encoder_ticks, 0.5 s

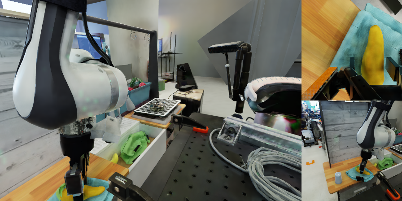R joints 1 54 8 -116 7 168 -46, 523 101 32, -5 13 -99, -70 70 13, 51. Camera 220 266 373, 47 -83 -31, -87 -50 0
2055,2661,2135,731,2129,3956,1521,51

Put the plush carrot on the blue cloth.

2050,2621,2138,705,2129,3941,1520,54
